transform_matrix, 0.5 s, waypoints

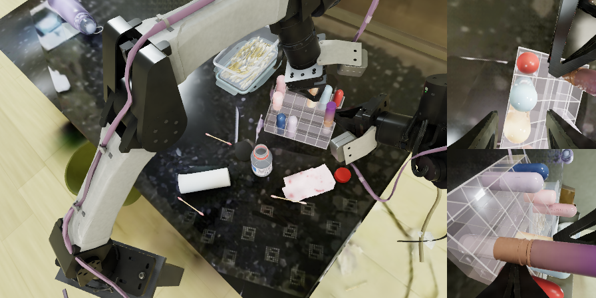R 395 -63 67, 39 83 -39, 19 34 92, 0. L 429 -13 101, 3 -35 -94, -100 -7 0, 38. Camera 52 -1 554, 39 26 -88, 28 -95 -15
right matrix: -0.898 0.195 0.395 0.395 0.439 0.336 0.833 -0.063 0.029 0.921 -0.388 0.067; gripper: 0.000
left matrix: 0.068 -0.997 0.029 0.429 -0.936 -0.074 -0.345 -0.013 0.346 -0.004 -0.938 0.101; gripper: 0.038

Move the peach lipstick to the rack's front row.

right matrix: -0.877 0.293 0.381 0.387 0.471 0.368 0.802 -0.072 0.095 0.883 -0.460 0.042
left matrix: 0.070 -0.997 0.030 0.431 -0.937 -0.076 -0.340 -0.013 0.341 -0.004 -0.940 0.100; gripper: 0.009
